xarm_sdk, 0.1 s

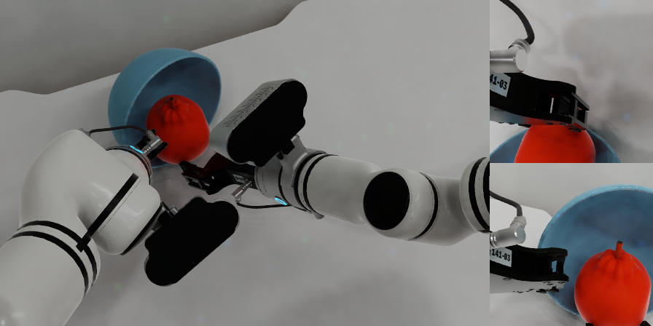R 508 -12 35, 65 37 -67, 44 -89 -6, 46. L 526 68 51, 52 -11 -85, -28 91 -29, 6. Camera 134 84 801, 41 -16 -90, -37 -93 0
right.set_servo_cartesian([507.8, -11.8, 34.9, -174.6, -47.9, 22.5])
right.set_gripper_position(628)
left.set_servo_cartesian([525.6, 68.5, 51.2, -161.0, 26.5, -154.2])
left.set_gripper_position(79)

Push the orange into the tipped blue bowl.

right.set_servo_cartesian([514.8, -8.8, 35.9, -174.6, -47.9, 22.2])
right.set_gripper_position(614)
left.set_servo_cartesian([525.6, 68.4, 51.3, -161.0, 26.6, -154.2])
left.set_gripper_position(0)
